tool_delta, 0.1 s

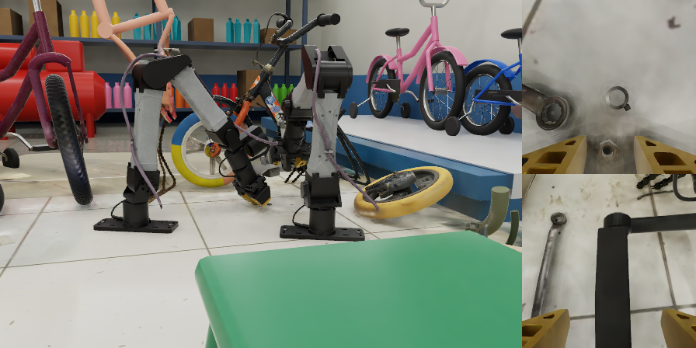R 84 254 1404, -11 78 62, 98 0 18, 60. L -1 349 1280, 39 86 32, 64 0 -77, 30. Camera 361, 0 20 98, 100 -1 0

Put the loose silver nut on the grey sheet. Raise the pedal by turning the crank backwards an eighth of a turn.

R500500500500500500496 L500500500500500500496
